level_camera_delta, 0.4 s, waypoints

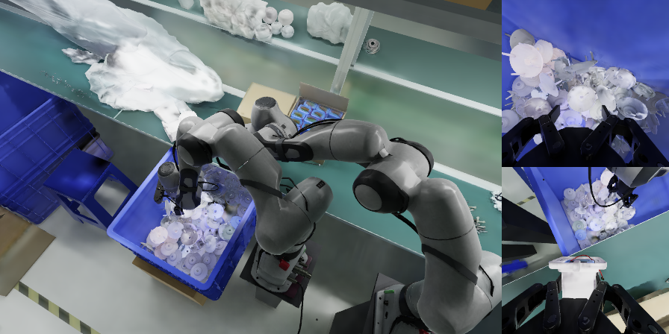R 28 1067 654, -6 100 -6, -62 1 78, 64. L -329 1353 593, 0 100 0, 7 0 100, 88. Camera 1528, 0 86 51, 100 0 0

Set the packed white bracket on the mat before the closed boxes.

R495519498501500501460 L500501500500500500499
